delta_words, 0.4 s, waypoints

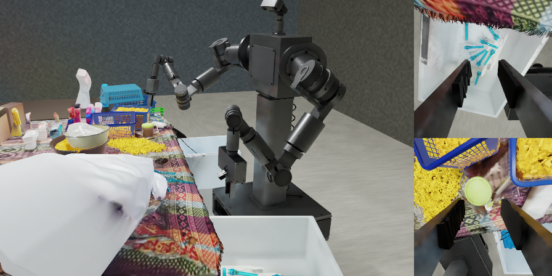R -373 611 2308, -18 97 -17, 8 18 98, 42. L 89 687 1258, -3 100 2, -35 -2 94, 31. Camera 815, 0 34 94, 100 0 0

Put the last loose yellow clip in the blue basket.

R right 20 up 2 near 4 tipnear 2 cw 3 tipright 2 close 2 L right 0 close 1
